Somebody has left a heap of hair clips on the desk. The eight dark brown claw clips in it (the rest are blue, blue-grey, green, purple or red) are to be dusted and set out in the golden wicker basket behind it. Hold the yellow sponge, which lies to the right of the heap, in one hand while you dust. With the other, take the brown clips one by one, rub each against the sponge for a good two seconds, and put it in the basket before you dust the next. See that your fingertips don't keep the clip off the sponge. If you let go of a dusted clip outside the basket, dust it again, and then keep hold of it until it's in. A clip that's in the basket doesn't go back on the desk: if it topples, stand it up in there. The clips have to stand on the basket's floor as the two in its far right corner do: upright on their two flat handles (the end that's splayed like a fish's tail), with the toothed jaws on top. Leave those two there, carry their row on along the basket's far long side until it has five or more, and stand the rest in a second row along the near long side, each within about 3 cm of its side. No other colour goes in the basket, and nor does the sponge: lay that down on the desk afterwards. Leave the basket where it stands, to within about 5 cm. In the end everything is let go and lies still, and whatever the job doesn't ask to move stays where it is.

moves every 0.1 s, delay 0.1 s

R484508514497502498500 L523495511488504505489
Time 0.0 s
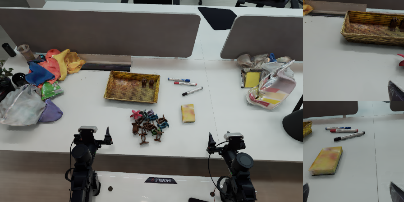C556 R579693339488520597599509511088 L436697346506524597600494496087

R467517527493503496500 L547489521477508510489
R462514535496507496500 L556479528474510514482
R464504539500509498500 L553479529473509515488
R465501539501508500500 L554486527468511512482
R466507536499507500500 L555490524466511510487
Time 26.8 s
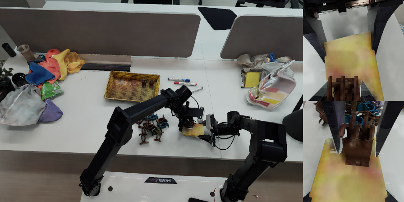C556 R556711349410541515517502598060 L550705351559578480468500405025

L497505481500499503500
L504505490
L508505499
L504505507
L499505509
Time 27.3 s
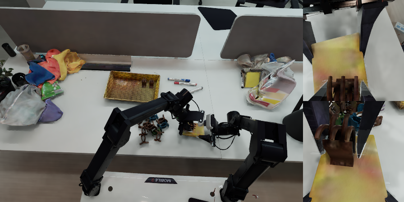C556 R556711349410541516518500598060 L552704348558579481468501405025

L496505506
L496505504
L497506504
L497506503
L497506503
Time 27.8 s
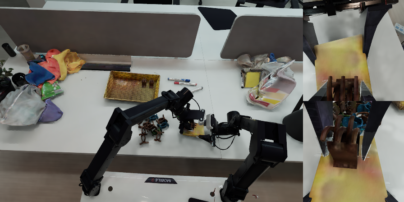C556 R556711349410541516518500598060 L552704349558579480468499405025

L497506503
L497506503
L497506503
L497505503
L497505503
L497505503
L497505503
L497505503
L497505503
L497505502
L498504502
L498503502
L498503502
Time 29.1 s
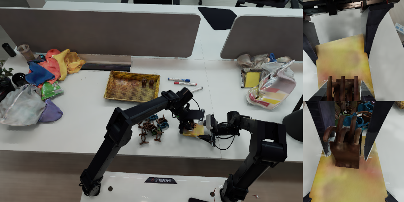C556 R556711349410541515517501598060 L552705349558579480468500405025

L498503501
L498503501
L498503501
L498503501
L498503500
L498503500
L498503500
L498503500
L491488506500495503500
L485473513499491505500
L469470528497481508500
R501504499 L460472536495474508500
R502506499500500497490 L455482540495469508500
R502506499500500497490 L455485541497468507500
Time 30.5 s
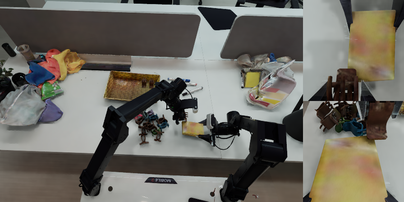C556 R555710349409538516518501598060 L539699363550586493493496400025

R502505499499500497490 L456487541499467505500
R502505500499500497490 L457489541500467503500
R502505500499500497490 L457488543502467501500
R502505500499500497490 L458489545504467500500
R502506499499500497490 L458489545506467499500
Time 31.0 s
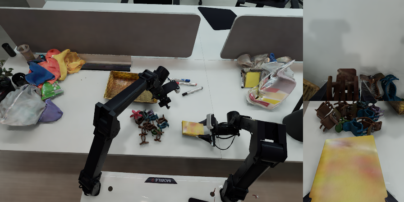C556 R555710349409538516518501598060 L516698385536592517545499411025

R502506499499500497490 L458489545507466498500
R502505499499500497490 L459488546508467496500
R502506499499500497490 L458488547509467495500
R502506499499500497490 L459489547510468493500
R502506499500500497490 L458491548511468492500
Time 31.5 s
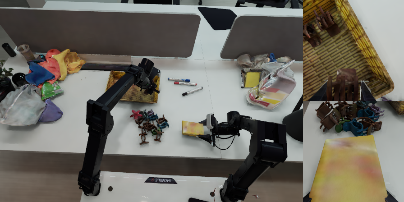C556 R555710349409538516518501598060 L492697409516589543586508450025

R502506499499500497490 L461496546511469491500
R502505500499500497490 L463500545511471490500
R502505500500500497490 L475500534510479491500
R502505499499500497490 L487497524508486492500
R502506499499500497490 L499493513506494494500
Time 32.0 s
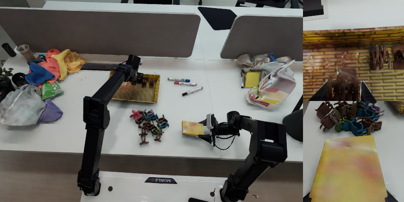C556 R555710349409538516518501598060 L475701426502582557599505490025

R502506499499500497490 L505492506504499496500
R502506500499500497490 L507491503503500497500
R502505500500500497490 L506491502503501497500
R502505499500500497490 L506491502503501497500
R502506499499500497490 L507491502502501497500
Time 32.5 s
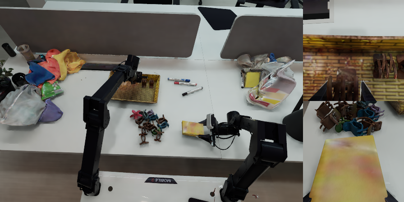C556 R555710349409538516518501598060 L474702427502581558600504492025

R502506500499500497490 L507489503503501497500
R502505500499500497490 L507490502503501497500
R502505500499500497490 L507491502502501497500
R502506499499500497490 L507491502502501497500
R502506499499500497490 L507491502502501497500
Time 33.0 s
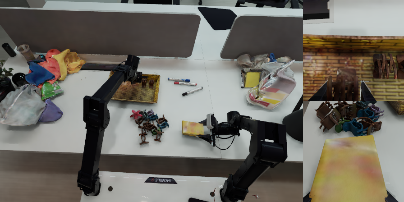C556 R555710349409538516518501598060 L474701428502581559600503492025

R502506499499500497490 L506492501502501497500
R502506499499500497490 L506492501502501497500
R502506499499500497490 L508503514503502497500
R502506499499500497490 L510513526504502496500
R501504500 L510527523504502496500
R501503500 L508531514503502497500
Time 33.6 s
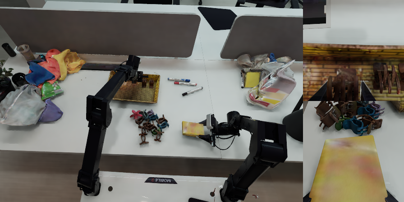C556 R556711349410540516518501598060 L475709433503581559600503492025

L508521509504502497500
L509513506504502497500
L509503505504502497500
L508501503502502497500
L507501500500502498500
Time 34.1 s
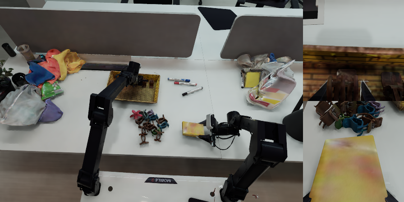C556 R556711349410540516518501598060 L475717435503579562600502492026

L507500499500502498500
L507500499500502498514
L507500499500502498510
L507499500500502498505
L507494501501502497500
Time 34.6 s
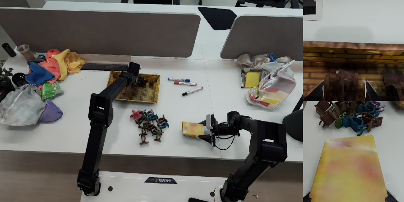C556 R556711349410540516518501598060 L475719435503580560600502492035

L506494501502502498500
L506494501502502498500
L505493502
L506490503502501498500
L505490503502501498500
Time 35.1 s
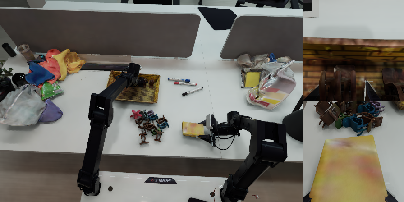C556 R556711349410540516518501598060 L476720434504580560600502491035

L505491503502501498500
L505494502
L505493502
L505493502
L505493502
L505493502
L505493502
L505494502
L505494501
L504495501
L504495501
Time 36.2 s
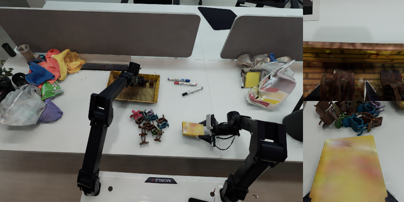C556 R556711349410540516518501598060 L476719435505580560600501491035

L504495501
L504495501
L504495501
L504494502
L504494502
L504494501
L504495501
L504495501
R500499500500501501490 L500480496
R500499500501502502490 L496464491
R500498501501503503490 L499452479500498497500
R499496502501504504490 L504448470499496496500
R499495502501503503490 L510462453496492495506
R499495502 L515474440494490494506
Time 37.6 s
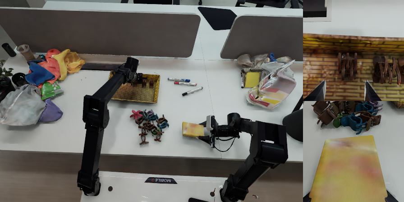C556 R556712348410539519522501598060 L475702424504581558600498495036

R499495502 L517486434493489493500
R499496501 L515492434494488494500
R499496501 L514496435495489495500
R499496501 L514497435495489496500
R499496501 L514496435494491497500
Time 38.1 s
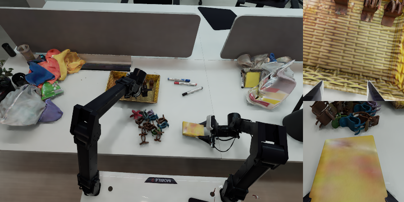C556 R556712349410539520522501598060 L481699392501587549599493511040

R499496501 L513497434494492498500
R499496501 L512498433494493499500
R499496500 L512499433494494500500
R499497500 L512501433494496501500
L511503433493497502500
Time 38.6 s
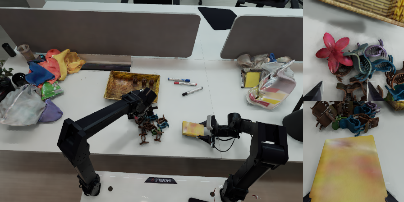C556 R556711349410538520522501598060 L487698360497592540598495518040

L509514439493497503500
L508523444494496502500
L505523460496496502500
L504516475498496500500
L501507490500497500500
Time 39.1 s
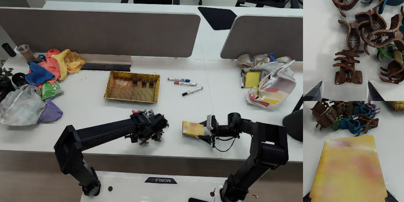C556 R556711349410538520522501597060 L490706338493594532598501520040

L500502496
hold
hold
hold
hold
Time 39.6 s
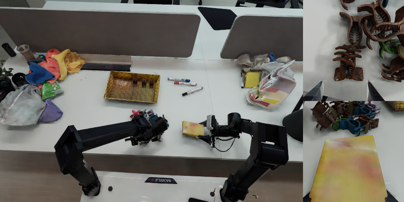C556 R556711349410538520522501598060 L490707336492594532598501522040

hold
hold
L499513505500500499500
L499526509501500498500
L500529511
L502524510
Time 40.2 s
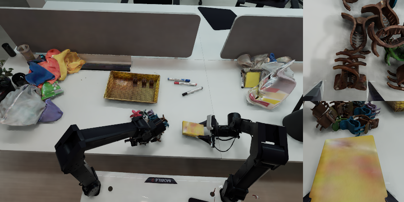C556 R556711349410538520522501598060 L489714338492594533597500523040

L503516507
L503511504
L502506502
L502503501
L501502500499501499495
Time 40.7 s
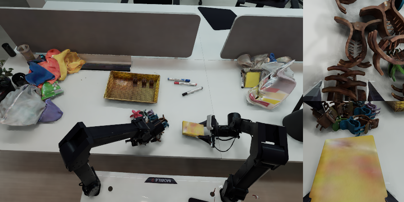C556 R556711349410538520522501598060 L490719340493594534597499523040

L501502499499501499495
L502502499499501500493
L502501500499500500493
L501500500499500499493
L501500500499500499495
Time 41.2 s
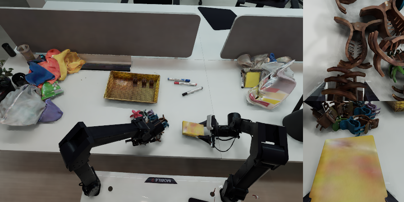C556 R556711349410538520522501598060 L490719340493594534597499523029

hold
hold
hold
hold
L501501499499501500495
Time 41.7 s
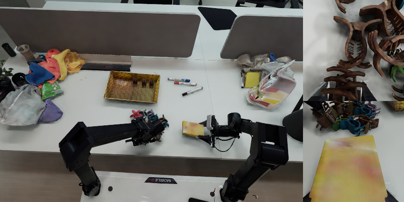C556 R556711349410538520522501598060 L490719340494594533597499523027

L501500500500501500495
L500500500500500500493
L500500500500500500493
L500500500500500500493
L500500500500500500493
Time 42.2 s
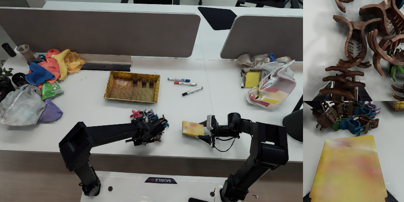C556 R556711349410538520522501598060 L490719340494594533597498523019

L500500500500500500495
L500500500500500500495
L500500500500500500506
hold
L500489500
L500478500
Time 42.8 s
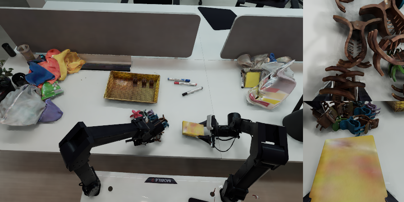C556 R556711349410538520522501598060 L490718340494594533597499523019

L500466500
L499462499
L499469498
L498478497
L498490497
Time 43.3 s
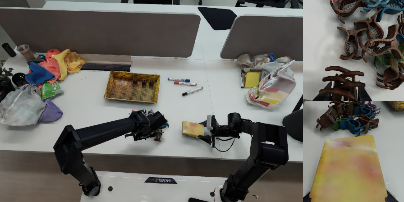C556 R556711349410538520522501598060 L490704341494594533597498522019

L499496498
hold
hold
hold
hold
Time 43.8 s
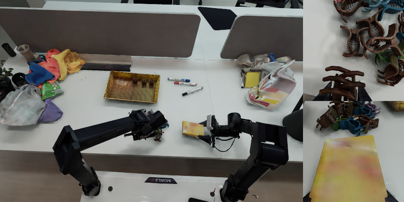C556 R556711349410538520522501598060 L490703340494594533597499523019

L523496506509514502500
L545492512518527504500
L561489517527532506500
L562488520531530506500
L564487521535524504500
L565486522537519502500
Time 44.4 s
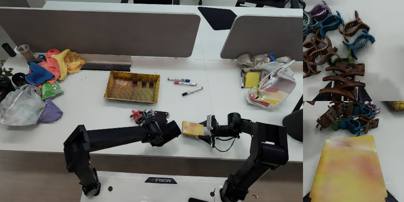C556 R556711349410538520522501598060 L515699345511576564598503479019

L565485521537513498500
L565482521536508493500
L562484520531504489500
L557487517527503486500
L535494511517501490500
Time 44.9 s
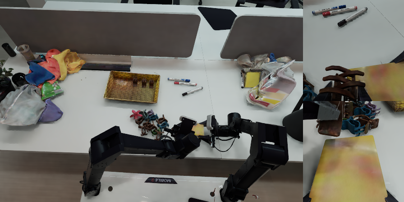C556 R556711349410538520522501598060 L545697352529535589594507467019

L514500506509500494500
L502499503503499498500
L500499502
hold
hold
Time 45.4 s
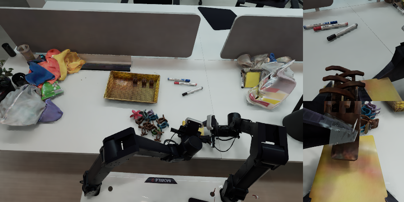C556 R556711349410538520522501598060 L549698352531528591594505467019

L499499502
hold
hold
hold
hold
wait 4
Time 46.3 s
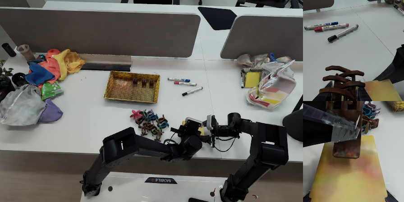C556 R556711349410538520522501598060 L549697353530527591594504467019

hold
L500509499501499499500
L500517499502499498500
L500516498
L501508499
hold
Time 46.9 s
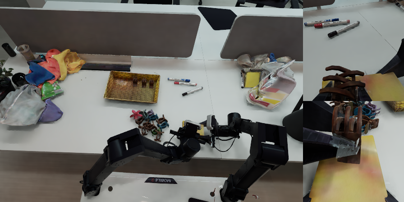C556 R556711349410538520522501598060 L549702353530525592595503469019

hold
L500501498500501501532
L500501499500501501532
L501500499500501500521
hold
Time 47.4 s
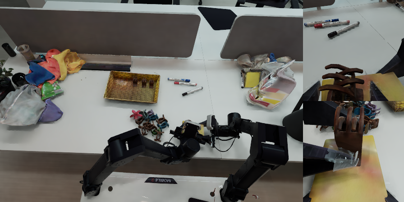C556 R556711349410538520522501598060 L549702353530525592595504468049

hold
hold
hold
L499489491
L496477484
L495470483498504507500
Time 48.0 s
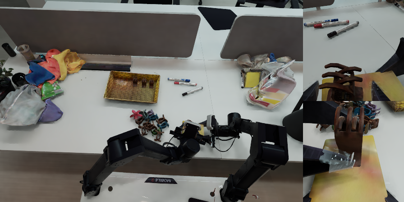C556 R556711349410538520522501598060 L548701351531525592594505467049

L493472486498507514500
L494486494495516524500
L497495498493524531500
L498501502491529531500
L497503503490532529500
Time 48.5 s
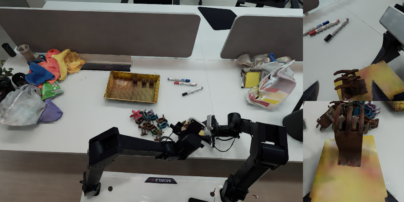C556 R556711349410538520522501598060 L546692348542544579577530443049

L498504502488534524500
L498503500486535521500
L497503499485536517500
L497503498483536514500
L497506498482536511500
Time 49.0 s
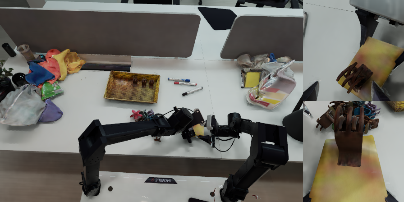C556 R556711349410538520522501598060 L545691351557572540527529408049

L495508497480536510500
L494507496481536507500
L494505495481534505500
L494504493485526503500
L494503491489519502500
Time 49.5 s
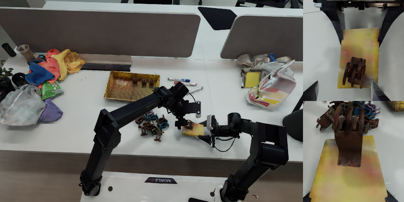C556 R556711349410538520522501598060 L544693354558582495482506402049

L497500491494511501500
L498499493496506500500
L499498495497502500500
L499498496
L499499496
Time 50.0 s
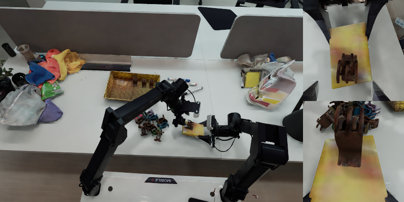C556 R556711349410538520522501598060 L544694353555582483470500405049

L499499496
L499499496
L499499496
L499499496
L499499497
L500499498
hold
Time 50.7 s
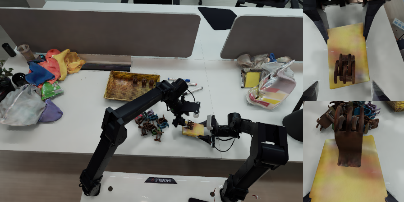C556 R556711349410538520522501598060 L543694352555581481470498405049

hold
hold
L507508499
L513517499500500499500
L516521498
L515519497
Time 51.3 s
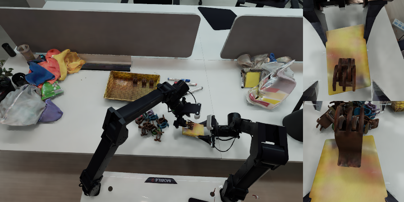C556 R556711349410538520522501598060 L546698351555581480469498405049

L511512499
L507508500
L503505501500499500494
L502503501500499500494
L501502501500499500488
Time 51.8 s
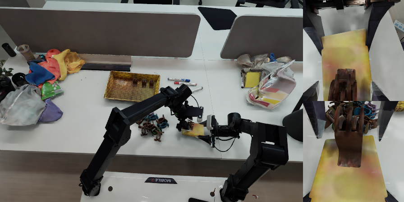C556 R556711349410538520522501598060 L549701351556581480469498405045

L501503500500500500488
L501502500500500500492
L501502501
L501502501
hold
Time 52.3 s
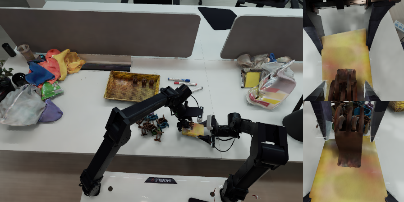C556 R556711349410538520522501598060 L549702351556581480469498405033

hold
L501501501500500500494
L501501501501500500494
L501500500501500500488
L501500500500500500488
L500500500500500500488
L500500500500500500494
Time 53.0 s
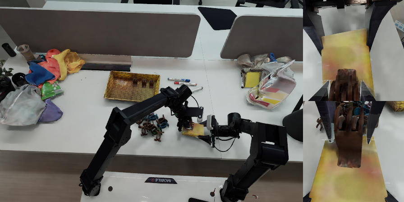C556 R556711349410538520522501598060 L549702351556581480469498405025

L500500500500500500494
L500500500500500500494
L500500500500500500504
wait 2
L500506497
L500511493
L504509492
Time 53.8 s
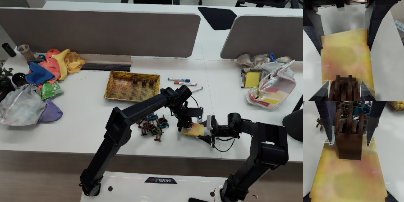C556 R556712348410539520522502598060 L549704350557580480469498405025

R499496501 L508506492
R499495502501500503490 L509504501
R499496502 L507505512
R499496501 L497505515
R498496500 L489506513
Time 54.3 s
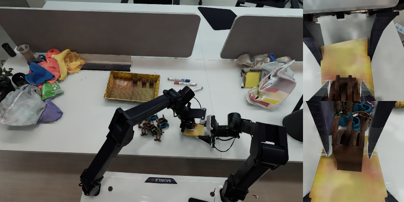C556 R556712349410540520522501598060 L553704351558579479469497405025

R498496500 L484506503501499503500
R499496500 L484506493502499503500
R499496500 L489506486502499504500
R499496501 L496506482501499504500
R499496501 L505505488500499503500
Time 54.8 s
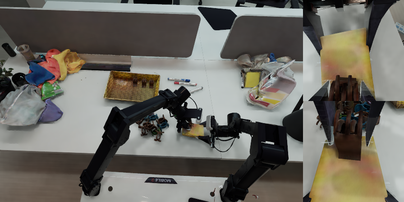C556 R556712348410539519522502598060 L549704349558579481469500405025

R500496502 L510505495499499503500
R500496502 L508505509
R499496501 L504505518
R498496500 L495506518
R498497500 L487506515
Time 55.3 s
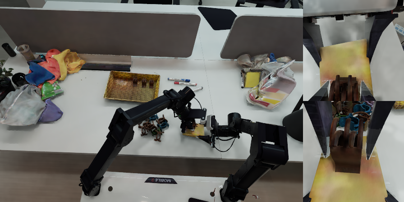C556 R556712349410539520522501597060 L553704351558579479469497405025

R498497500 L484506503502500503500
R498497500 L484506492502500503500
R499496500 L489506485502499504500
R500496501 L496505482501499504500
R500496501 L505505488500499503500
